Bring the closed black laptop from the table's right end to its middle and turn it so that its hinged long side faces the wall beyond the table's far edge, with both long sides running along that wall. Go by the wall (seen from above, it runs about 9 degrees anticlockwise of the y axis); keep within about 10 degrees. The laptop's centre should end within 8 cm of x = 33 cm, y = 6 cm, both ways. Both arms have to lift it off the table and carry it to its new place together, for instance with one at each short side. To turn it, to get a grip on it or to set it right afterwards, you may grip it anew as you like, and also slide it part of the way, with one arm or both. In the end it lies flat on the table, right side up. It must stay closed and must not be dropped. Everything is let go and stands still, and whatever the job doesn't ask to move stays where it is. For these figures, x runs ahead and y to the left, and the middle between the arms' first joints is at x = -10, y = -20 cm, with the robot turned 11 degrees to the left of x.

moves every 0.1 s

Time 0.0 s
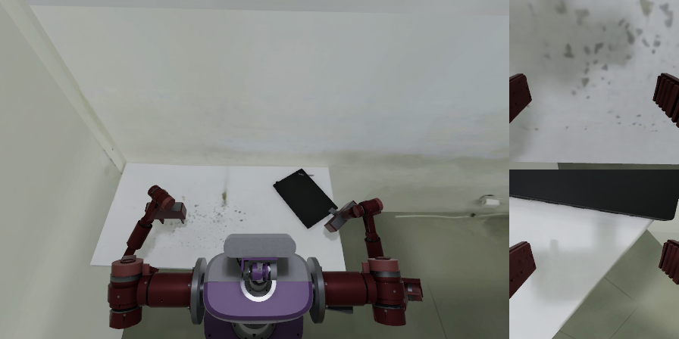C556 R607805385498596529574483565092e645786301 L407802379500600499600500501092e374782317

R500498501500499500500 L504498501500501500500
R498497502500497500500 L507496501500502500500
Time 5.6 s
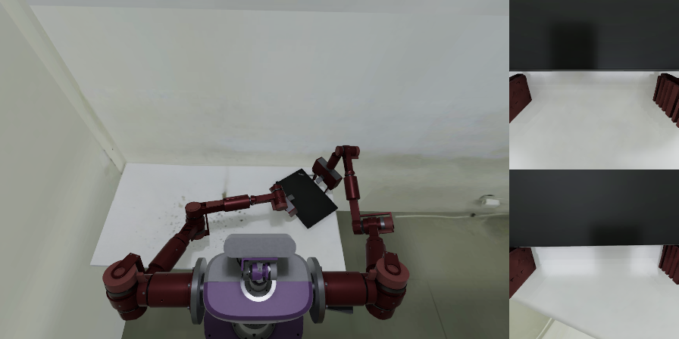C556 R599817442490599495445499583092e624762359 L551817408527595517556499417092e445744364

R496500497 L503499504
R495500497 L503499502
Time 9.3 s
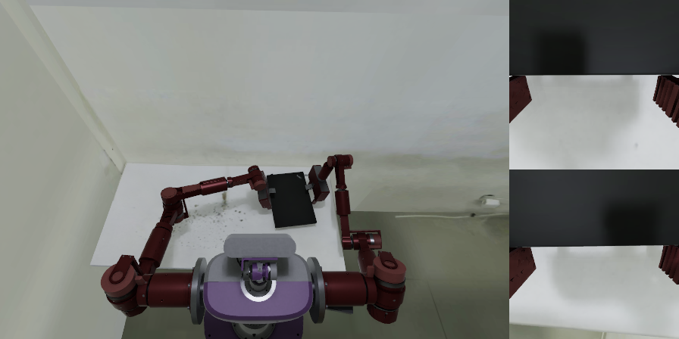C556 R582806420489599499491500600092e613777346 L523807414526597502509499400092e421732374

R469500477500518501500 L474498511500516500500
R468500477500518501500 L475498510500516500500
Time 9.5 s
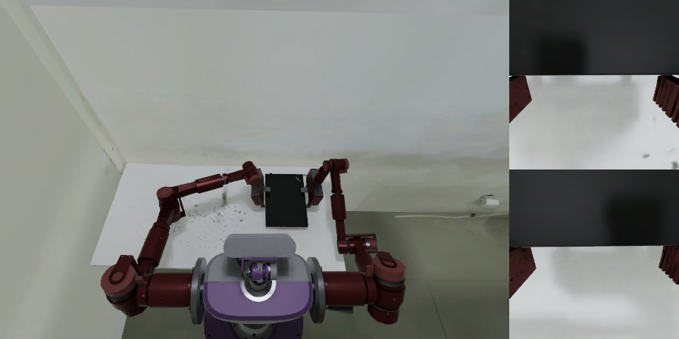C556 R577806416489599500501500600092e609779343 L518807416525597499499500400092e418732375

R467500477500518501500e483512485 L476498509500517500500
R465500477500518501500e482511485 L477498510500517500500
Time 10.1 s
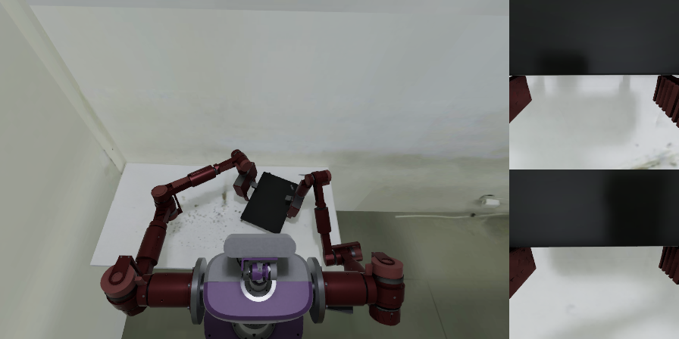C556 R554807400490599504543501590092e592786332 L501806424521597490457500410092e414730375

R461500481501518501500 L482498507500517500500
R461499482501518501500 L484499507500517500500
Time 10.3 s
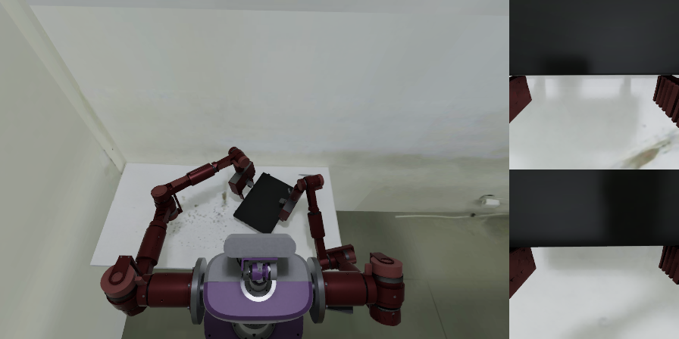C556 R546807395491599505554500584092e586787328 L496806426518598488446500416092e414730375

R460499483501519501500 L485499507500518500500
R459499484500519501500e474500487 L485499505500518500500
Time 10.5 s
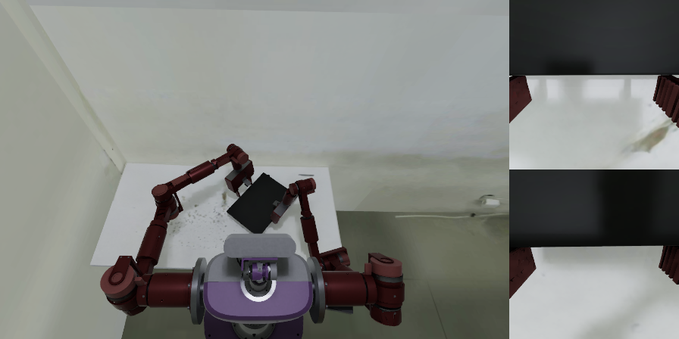C556 R538807391492599507565500576092e579788324 L492805428516598486435500424092e415728376

R458499485500519501500e476498490 L485499504501518500500
R458499487501519501500 L486499504501518501500
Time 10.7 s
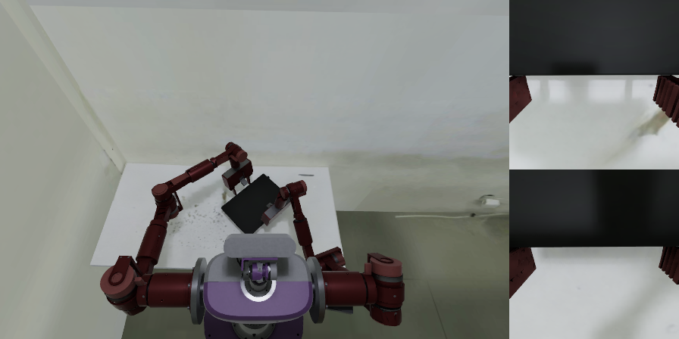C556 R529807387493600507575500567092e573787322 L489805430514598486425501433092e415727376

R457499488502519501500 L487499503500518501500
R456499488501519501500 L487499502500518500500
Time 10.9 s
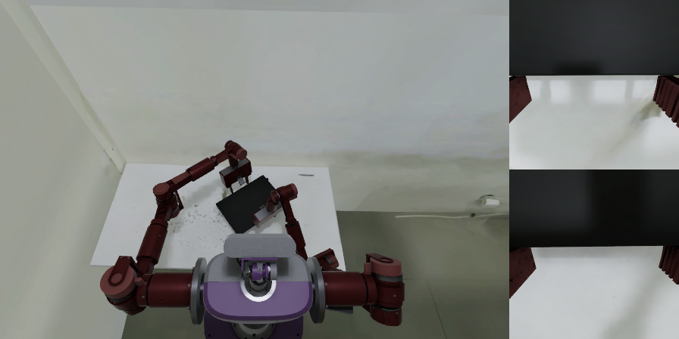C556 R522807384494599508581500559092e568786319 L486805431511598485419500441092e416727376

R455498490501519501500e478492498 L488499501500518500500
R455498491501520501500e482491504 L488499501500519500500
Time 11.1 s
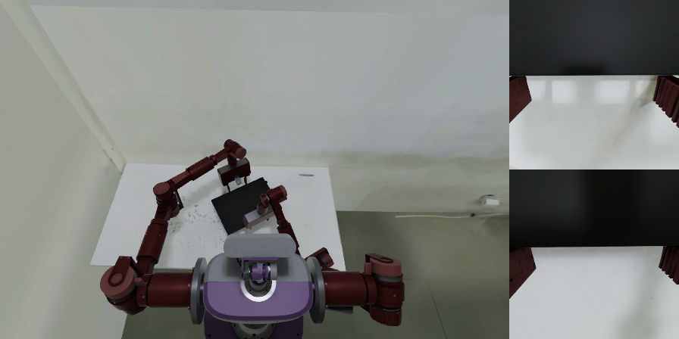C556 R510807380496600509590500544092e562784317 L483805432508598484410500456092e417726376

R460498494501518501500 L489499500500517500500
R462498495501516501500 L490499498500516500500
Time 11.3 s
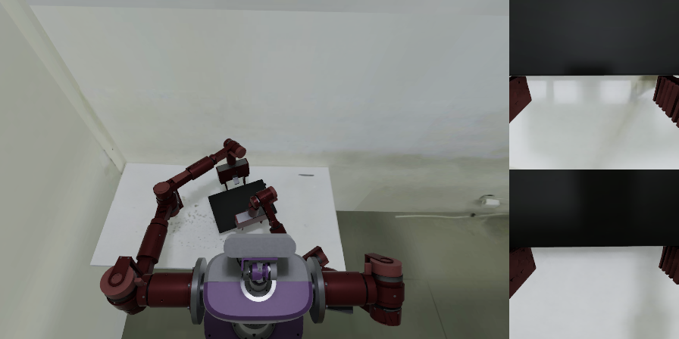C556 R502807378497600509594500534092e557782317 L480805433506599484406500466092e417725377

R466498497501515500500e486489507 L492500497500514500500
R469498498502514500500e496491518 L493500497500513500500e498505499
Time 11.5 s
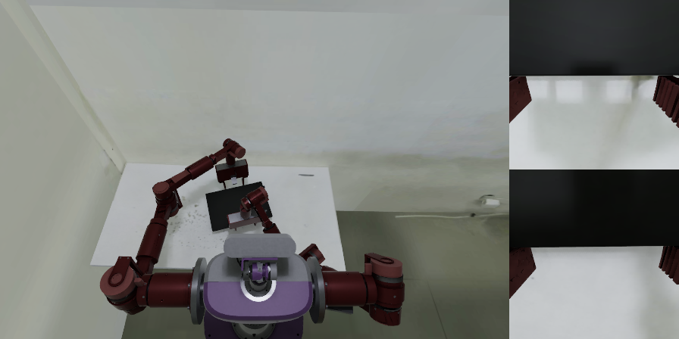C556 R494807376498600510597499524092e554780319 L479805433504599485403500476092e416725377

R476498501502511500500 L494500497500511500500e497505499
R479499502501510501500 L495500496499510499500
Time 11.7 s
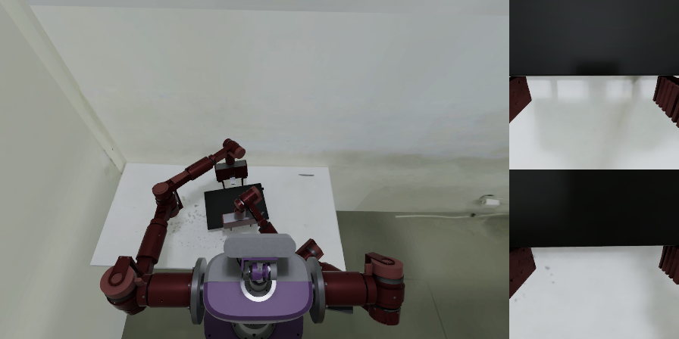C556 R490807376499599510598499519092e553778321 L478805433503599485402500481092e416726376

R483500502501508501500 L496501496499508499500
R487501503502507500500e504494518 L497503496499507500500
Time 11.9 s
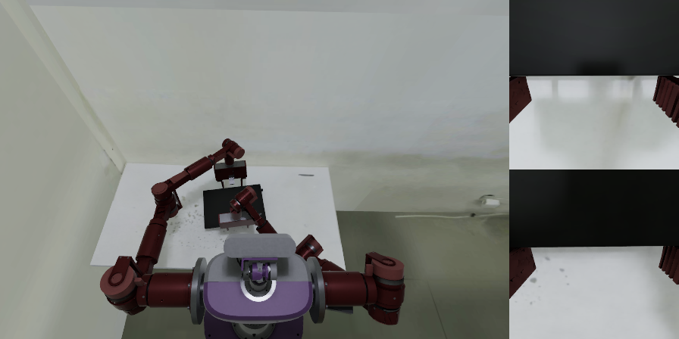C556 R486807375499599510599499513092e553776325 L477805433503599485401501487092e415726376

R491504503502506500500 L498505496499506500500
R494505504501505500500 L499506496499504500500
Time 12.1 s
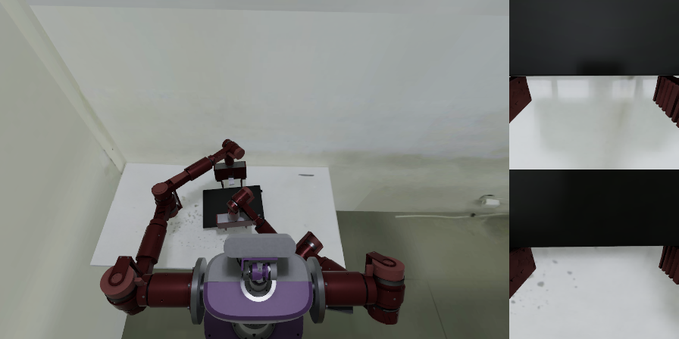C556 R484808375500599510599499511092e554776328 L476806433502599485401501490092e415727376

R494507503501505500500e505498510 L499509496499504500500
R494508503501505501500e506498511 L498510496499504500500
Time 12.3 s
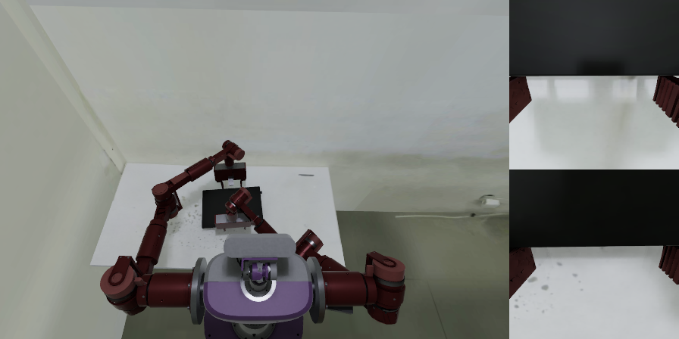C556 R482810375500599510600499509092e554775329 L476808433502599486400500491092e415727376

R495508504501504501500 L498510495499504500500
R494509504502505500500 L499510496499504500500
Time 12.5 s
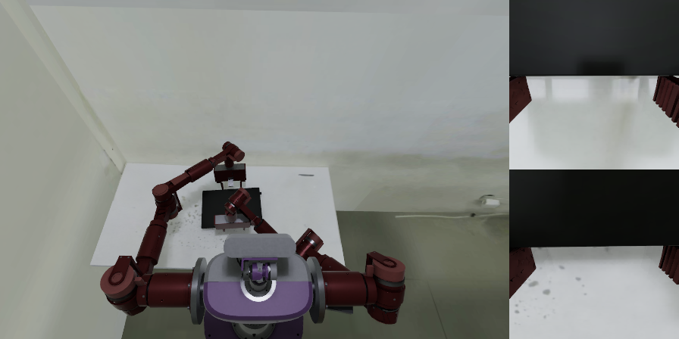C556 R481812375500599510600499507092e554775330 L476810433501599486400500493092e415728376

R494509503502505500500 L499510496499504499500
R495508503501505500500e505497511 L499510495499504499500
